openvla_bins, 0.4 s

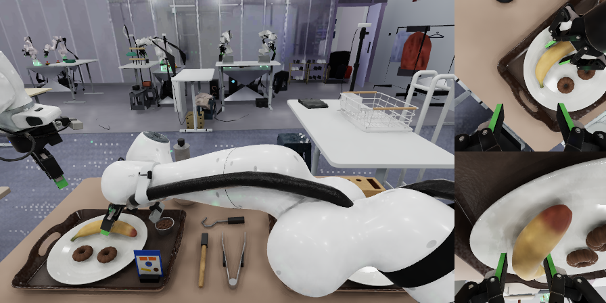R -360 224 750, -48 79 39, -1 43 -90, 54. L -466 80 675, 13 83 54, 75 27 -61, 74. Camera 555, -2 -90 -43

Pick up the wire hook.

131 109 118 133 123 126 154 128 128 128 128 128 128 212
